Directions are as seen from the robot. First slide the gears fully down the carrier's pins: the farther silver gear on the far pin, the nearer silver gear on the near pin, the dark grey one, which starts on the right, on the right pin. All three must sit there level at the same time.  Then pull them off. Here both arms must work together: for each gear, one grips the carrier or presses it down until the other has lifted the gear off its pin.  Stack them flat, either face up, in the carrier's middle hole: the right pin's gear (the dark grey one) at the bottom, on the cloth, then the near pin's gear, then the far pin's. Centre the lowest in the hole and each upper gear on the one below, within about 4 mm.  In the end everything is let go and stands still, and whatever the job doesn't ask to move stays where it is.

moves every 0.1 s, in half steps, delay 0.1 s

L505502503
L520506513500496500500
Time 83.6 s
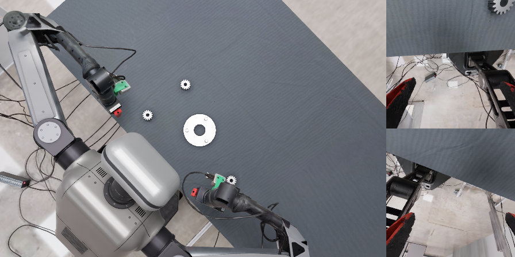C588 R517782191479595477590510458099 L427787281489597481564492424099

L542512523501488502500
L564518533502484501500
L582524538501482502500
L596528542501480502500
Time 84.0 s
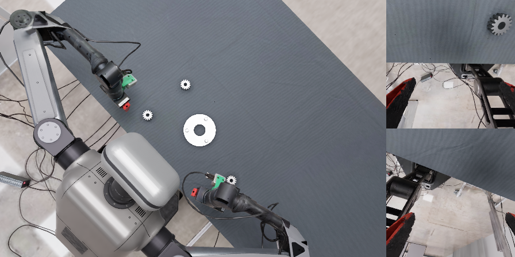C588 R517782191479595477590510458099 L436790287489597481572494430099

L607532543501476502500
L617534542501474502500
L621536541502474501500
L624536536502474501500
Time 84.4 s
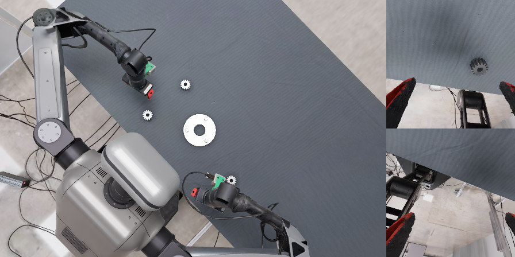C588 R517782191479595477590510458099 L456796298491597479584497446099

L622534530501476502500
L619532527501476502500
L611530521502476501500
L600528514502478501500
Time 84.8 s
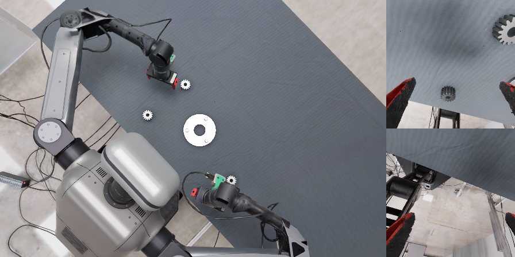C588 R517782191479595477590510458099 L477803306493598479594499465099

L586524508501482502500
L572518504500486500500
L554512500500490500500
L535508498
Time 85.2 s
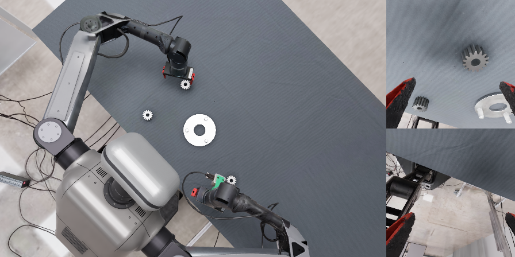C588 R517782191479595477590510458099 L492807310495598479598500478099

L518504497
L507500496
hold
hold
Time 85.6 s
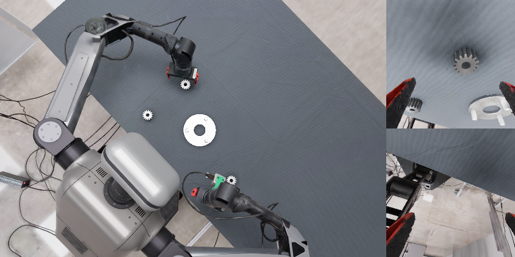C588 R517782191479595477590510458099 L495808310495598479598501480099

hold
L511528497
L523584485
L522604475
L506568471
L501524481
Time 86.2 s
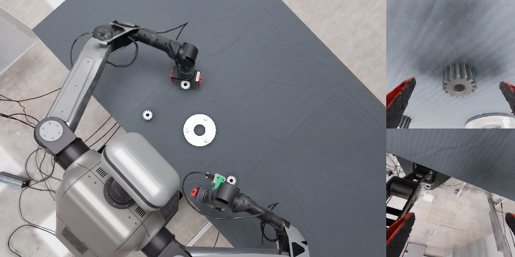C588 R517782191479595477590510458099 L498821308495598479598500481099

L503502497
hold
L502500506
L501500504
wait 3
L500498506502498499460
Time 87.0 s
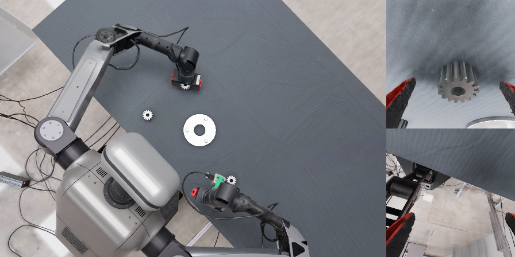C588 R517782191479595477590510458099 L498823306495597478598501480099

L500498508502500499460
L500498506500500500460
L501500502500500500464
L500500500500500500476
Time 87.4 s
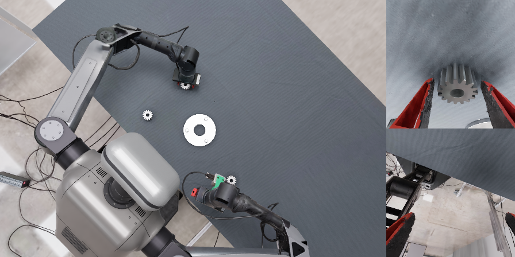C588 R517782191479595477590510458099 L499823307495598479598501480048

L500498500500500500488
L499498498500500500488
L499500498500500500488
L500500500
hold
L507474488
L512450478
L532432453
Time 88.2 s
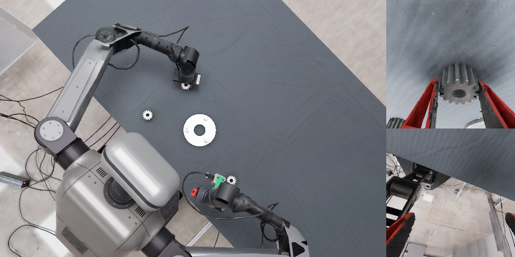C588 R517782191479595477590510458099 L499821306495598480598501480042

L545428432
L553426413
L555426406499506498490
L546438424499506498490
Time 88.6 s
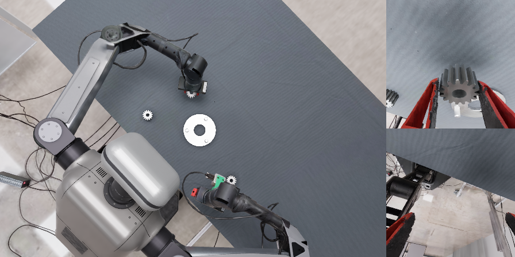C588 R517782191479595477590510458099 L506809295495598480598501483042

L538450439499506498490
L525466457
L516478470
L512486476
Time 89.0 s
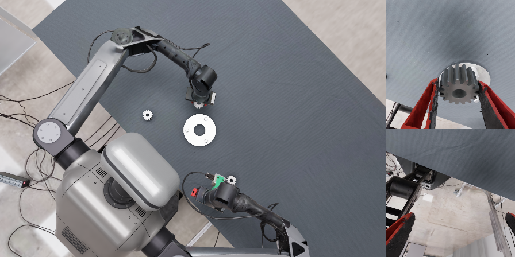C588 R517782191479595477590510458099 L512801285496598480598500481042

L511488474
L512490471
L512492471
L513496473
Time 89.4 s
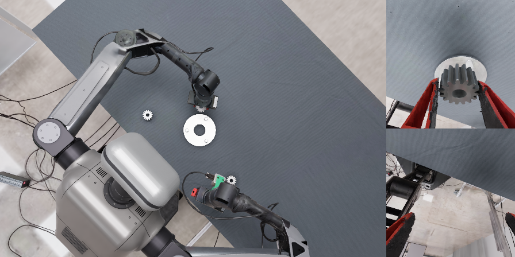C588 R517782191479595477590510458099 L514800280496598480598500481042

L513498473
L513502475
L512506476
L507506481
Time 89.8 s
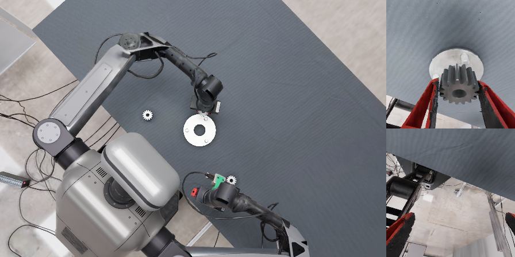C588 R517782191479595477590510458099 L516800276496598479598500480042

L506508484
L507510488
L507510488
L504512486
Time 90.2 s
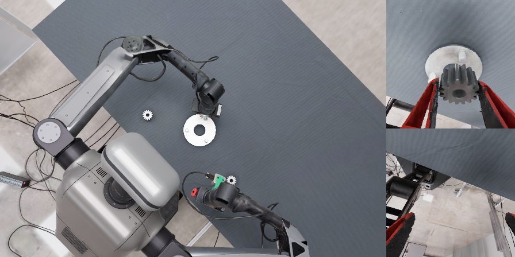C588 R517782191479595477590510458099 L518801273495598479598500480042

L503512489
L503512489
L504510493
L502510493
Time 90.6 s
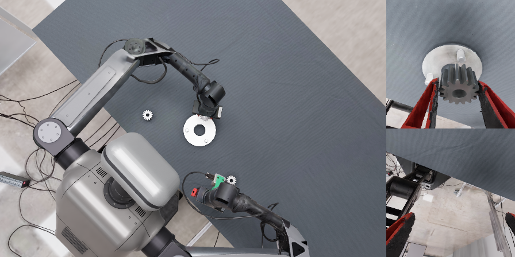C588 R517782191479595477590510458099 L518803272495598479598500480042

L502510493
L501510496
L503508495
L501506496
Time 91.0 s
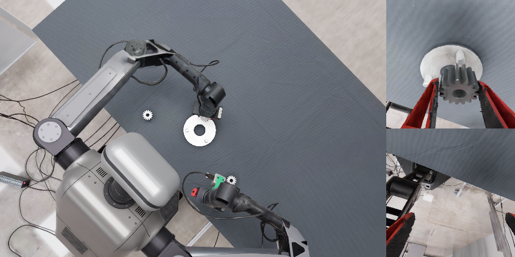C588 R517782191479595477590510458099 L519805272495598479598501480042

L501506496
L501506496
L501506496
L501504496
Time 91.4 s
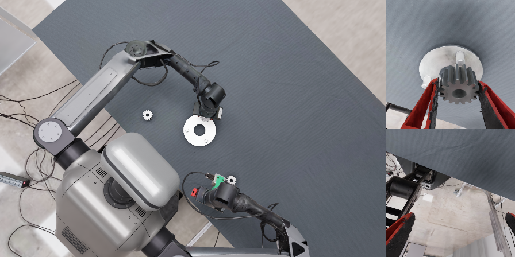C588 R517782191479595477590510458099 L519806271495598479598501480042

L501504496
L501506498
L501506498
L501506496
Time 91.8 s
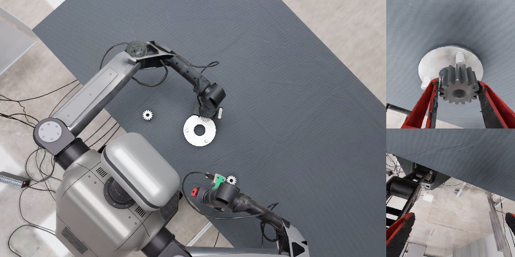C588 R517782191479595477590510458099 L519807271495598479598501481042

L501506496
L501506496
L501506498
L501504498
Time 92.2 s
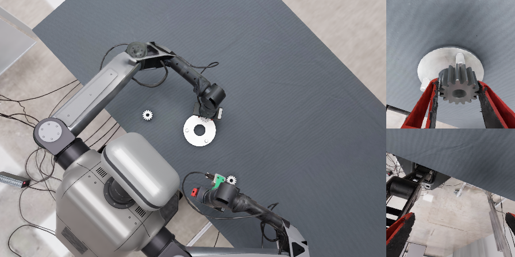C588 R517782191479595477590510458099 L519808271495598479598501481042

L501502496
L503500495
L503500495
hold
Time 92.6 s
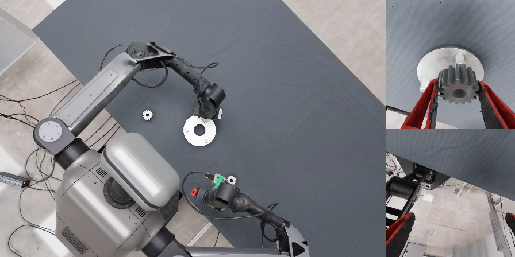C588 R517782191479595477590510458099 L519809271495598479598501481042

hold
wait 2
L502506499
L503514497
L503518495
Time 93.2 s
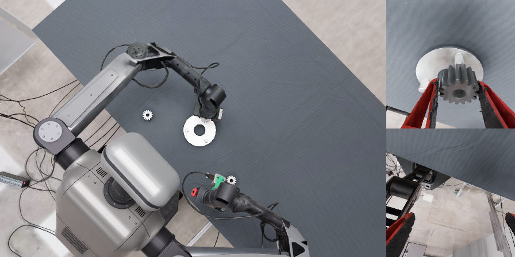C588 R517782191479595477590510458099 L519809271495598479598501480042

L501518496
L499514496
L499512498
L499510498
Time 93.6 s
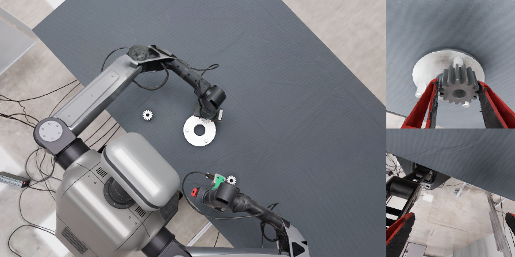C588 R517782191479595477590510458099 L519812270495598479598501480042

L500508500
L500508500
L500508500
L499510498
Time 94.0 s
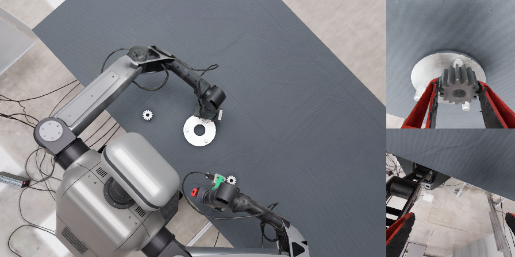C588 R517782191479595477590510458099 L519814270495598479598501480042

L499512498
L499512498
L499512498
L499512498
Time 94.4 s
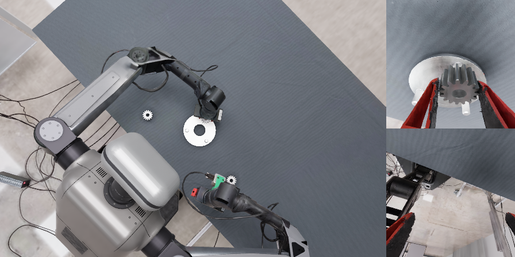C588 R517782191479595477590510458099 L520816270495598479598501480042

L499510498
L499510498
L499508498
L499508498
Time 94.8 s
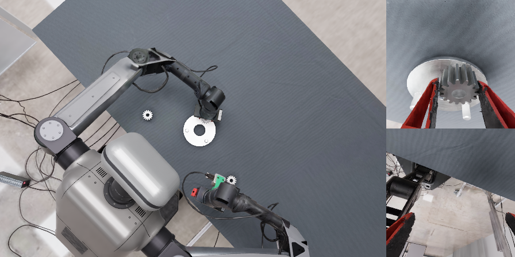C588 R517782191479595477590510458099 L520818270495598479598501480042

L499506498
L499506498
L499506498
L499506498
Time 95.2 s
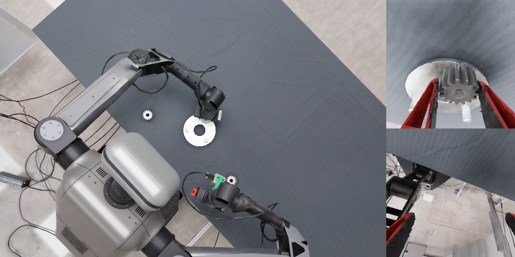C588 R517782191479595477590510458099 L520819270495598479598501480042

L499504498
L499504498
L499506498
L499506498
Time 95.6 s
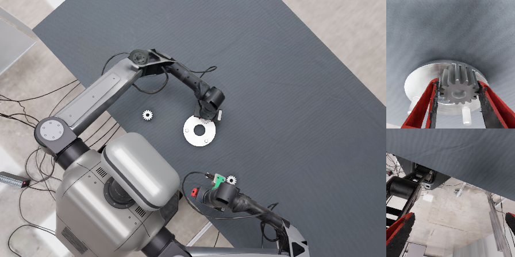C588 R517782191479595477590510458099 L520820270495598479598501480042

L499506498
L499506498
L499506498
L499506498
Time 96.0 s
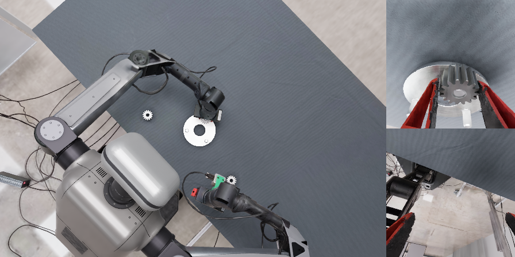C588 R517782191479595477590510458099 L520821270495598479598501480042

L500504500
L500504500
L500504500
L500504500
L500504500
L500504500
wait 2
L500502500500500500515
L500502500500500500515
L498500499500500500511
hold
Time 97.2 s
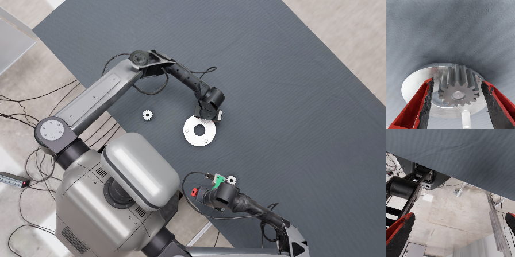C588 R517782191479595477590510458099 L520821270495598479598501480055

L497484505
L498470509
L496454507
L493442506
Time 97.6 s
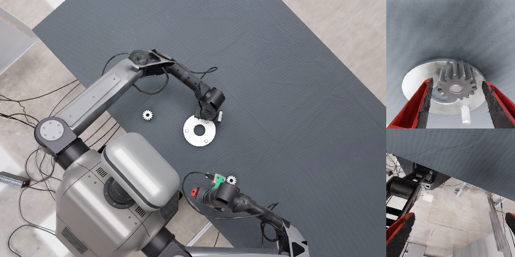C588 R517782191479595477590510458099 L520819269496598479598500479056

L482444510500500500514
L474448512502500499514
L481468512502498499507
L493486512
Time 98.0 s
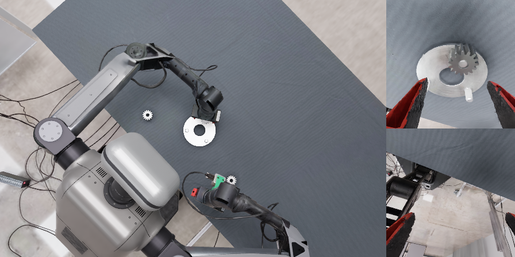C588 R517782191479595477590510458099 L517809269496598479598499479069

L498494507
L497496503
L497496503
L496496501
L498496501
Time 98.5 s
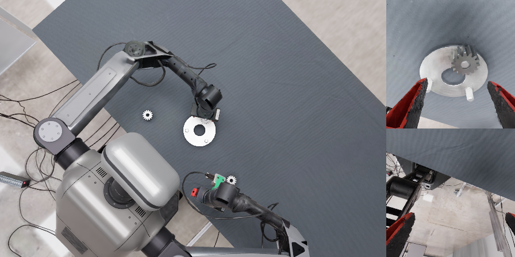C588 R517782191479595477590510458099 L517809271496598480598499479069

hold
hold
hold
L490502501
L467508508
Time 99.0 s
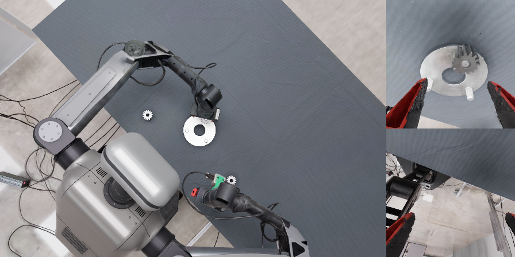C588 R517782191479595477590510458099 L516808270496598479598499479069

L437516519501500502500
L402524527
L376528531
L357526530501498504500
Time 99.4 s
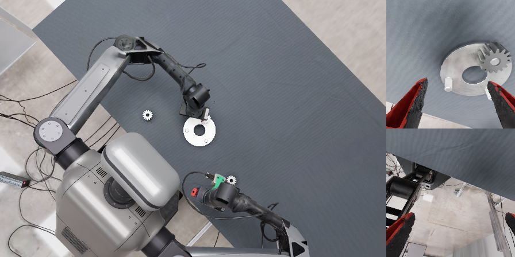C588 R517782191479595477590510458099 L503809272496598479598499478069

L347520525
L346512517
L355504510
L372498505
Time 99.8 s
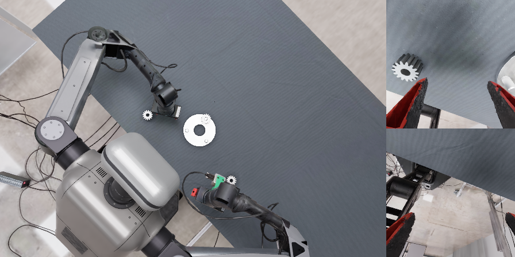C588 R517782191479595477590510458099 L476811274495598480597500477069

L400496501500496500500
L435498501
L470502503
L492504502
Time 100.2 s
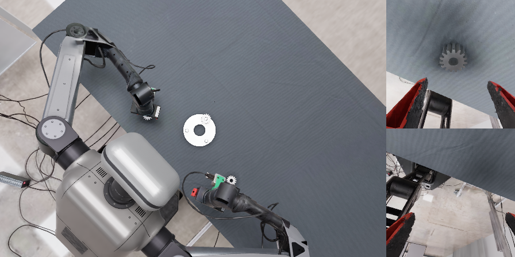C588 R517782191479595477590510458099 L459810274495598479598501479069

hold
hold
hold
hold
hold
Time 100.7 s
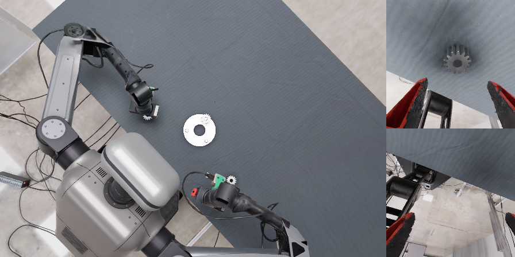C588 R517782191479595477590510458099 L458810274495598480598501480069

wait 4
R508510514500508500500
R530536545502532499500
R566570574503558495500
R603602572499574490500
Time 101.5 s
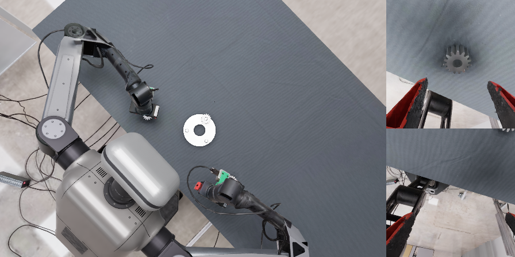C588 R521787198477596482584510446099 L458810274495598480598501480069

R628618543495576485500
R626610508493564483500
R588576488492542488500
R536536487494518495500
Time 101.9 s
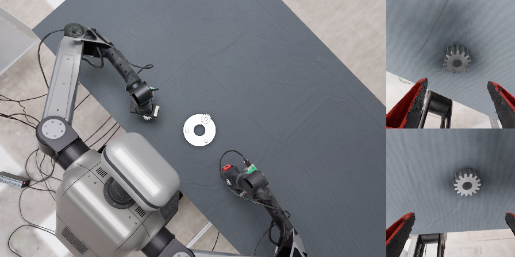C588 R545807207481598491552502414099 L458810274495598480598501480069

R507510494
hold
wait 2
L503524503
L504570505
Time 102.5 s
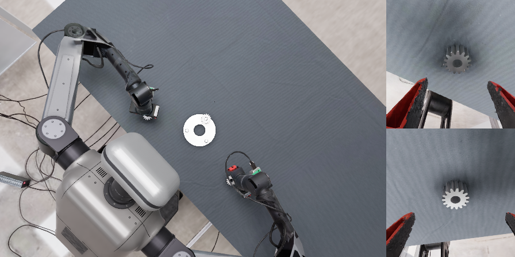C588 R548810205482598490547499412099 L458811274495598480598500480069

L499586502
L489554491495498504500
L491518490
L497502497
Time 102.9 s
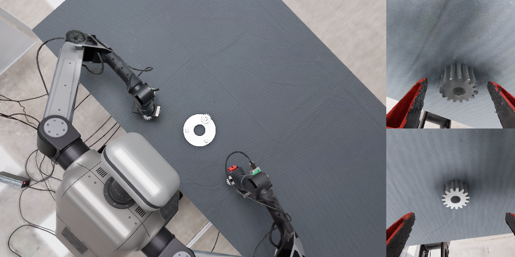C588 R548810205482598490547500412099 L458822275495598480598501480069

hold
hold
R496524501
R490572501
R483586499
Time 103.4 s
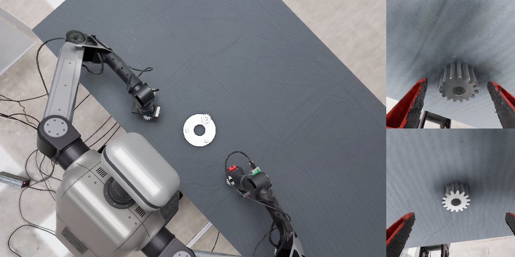C588 R548813206483598491547500412099 L458822274495598479598501480069

R482550495
R491514498
hold
R503500503
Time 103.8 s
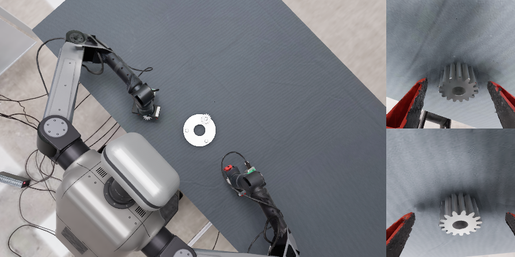C588 R545822205481598489547499412099 L458822274495598479598501480069

R503500503
R503498503
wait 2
R501500502500500500460 L500500500500500500460
R501500502500500500460 L500500500500500500460
R501500502500500500460 L500500500500500500475
R502500499500500500463 L500500500500500500488
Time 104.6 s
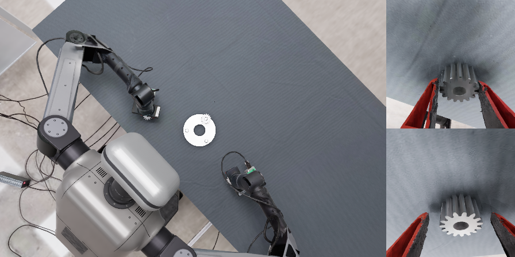C588 R545822205482598490547499412060 L458822274495598479598501480042

R502500499500500500475 L500500500500500500488
R500500500500500500487 L500500500500500500488
R500500500500500500487
R500500500500500500487
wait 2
R493474512 L515474495
R487448525 L528448489
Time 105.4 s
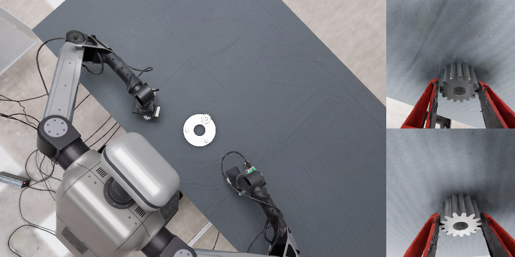C588 R545822205482598489547499412042 L458822275495598479598501480042

R469430557 L565430481
R456428582 L591426471
R446430593504496501490 L606424464503506495490
R445430594504494499490 L606426464503506495490
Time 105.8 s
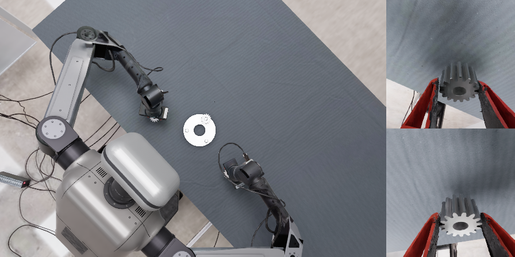C588 R540810216481598489544499410042 L469811271494598479598502482042

R456446569502494499490 L585440470503506495490
R468460553502494499490 L563454479503504495490
R479476534 L541470484
R487484527 L531480486
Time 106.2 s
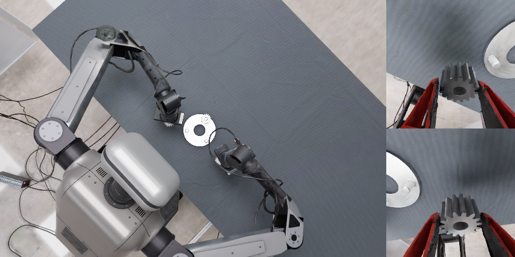C588 R532801228481598490547500412042 L483801266495598480598500480042

R489490518 L528486488
R493492511 L527488486
R497494505 L526492488
R499494502 L526494488
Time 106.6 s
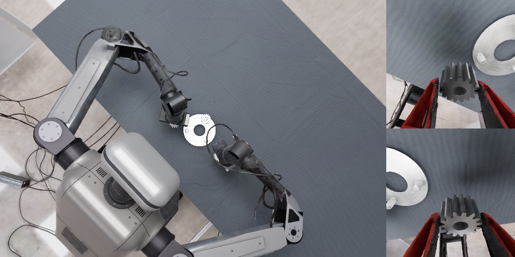C588 R530799231482598490547500412042 L488800265496598480598500480042

R500496500 L525498486
L527500486
L525502486
L523502487
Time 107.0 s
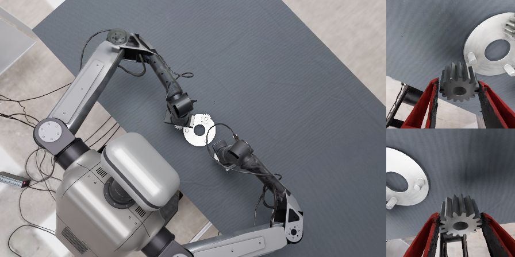C588 R530799231482598490547500412042 L493800263496598480598500481042

L515500487
L513504488
L514508490
L512508490
